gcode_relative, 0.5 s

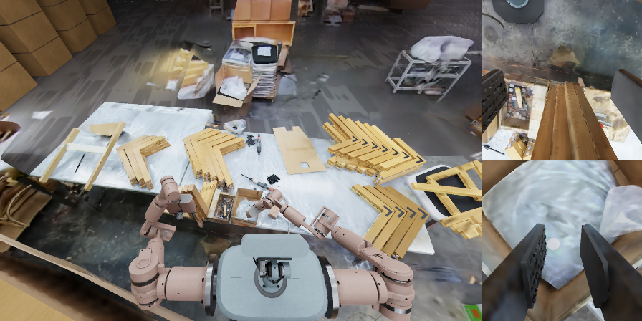R 508 41 147, 31 26 -91, 65 -76 0, 26. L 361 408 374, -7 -3 -100, -3 100 -3, 81. Camera -103 62 1418, 64 4 -77, 2 -100 -3

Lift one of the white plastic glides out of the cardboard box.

T1 G91 G1 X-0.9 Y1.9 Z-8.3 A0.0 B0.0 C0.0 S25.6
